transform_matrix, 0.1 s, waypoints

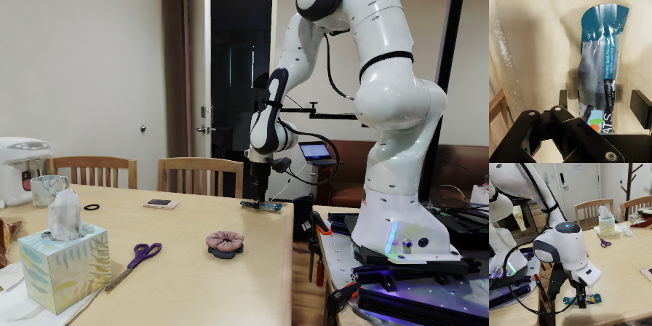R 334 -304 21, 1 -1 -100, 20 98 -1, 67. Camera 251 629 387, 15 -96 -22, -99 -16 2
matrix: -0.979 0.205 0.012 0.334 0.204 0.979 -0.012 -0.304 -0.014 -0.009 -1.000 0.021; gripper: 0.067

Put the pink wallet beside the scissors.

matrix: -0.978 0.209 0.004 0.343 0.209 0.978 -0.002 -0.300 -0.005 -0.001 -1.000 0.067; gripper: 0.088
